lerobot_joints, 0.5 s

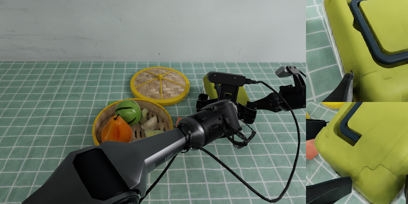R joints -20 124 -87 61 61 -82, 484 -290 68, 41 66 -63, 58 -72 -38, 0. L joints -54 145 -129 45 33 -62, 465 -193 83, 74 -37 -56, -38 -92 10, 93. Camera 14 27 513, 74 -2 -68, -2 -100 1
{"right_j1.pos": -19.7, "right_j2.pos": 124.1, "right_j3.pos": -86.8, "right_j4.pos": 60.6, "right_j5.pos": 60.7, "right_j6.pos": -81.9, "right_grip.pos": 0, "left_j1.pos": -53.6, "left_j2.pos": 145.0, "left_j3.pos": -129.3, "left_j4.pos": 45.0, "left_j5.pos": 32.5, "left_j6.pos": -62.5, "left_grip.pos": 93}

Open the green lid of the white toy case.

{"right_j1.pos": -19.2, "right_j2.pos": 124.0, "right_j3.pos": -86.4, "right_j4.pos": 60.9, "right_j5.pos": 62.1, "right_j6.pos": -81.7, "right_grip.pos": 0, "left_j1.pos": -54.5, "left_j2.pos": 143.3, "left_j3.pos": -130.4, "left_j4.pos": 42.3, "left_j5.pos": 32.2, "left_j6.pos": -56.3, "left_grip.pos": 92}
